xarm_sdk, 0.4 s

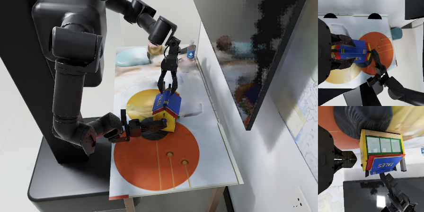R 292 -113 100, 99 11 -5, 7 -10 99, 0. L 322 26 192, -12 -38 -92, -96 27 1, 44. Camera 194 -895 1032, 7 70 -71, 100 -9 0
right.set_servo_cartesian([291.9, -113.4, 100.0, 93.1, -6.1, 95.9])
right.set_gripper_position(0)
left.set_servo_cartesian([321.6, 25.7, 191.8, 179.4, -23.5, -105.3])
left.set_gripper_position(347)

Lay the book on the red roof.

right.set_servo_cartesian([291.7, -113.4, 100.1, 93.2, -6.1, 95.8])
left.set_servo_cartesian([331.7, 48.0, 248.7, 179.9, -23.6, -105.4])
left.set_gripper_position(348)
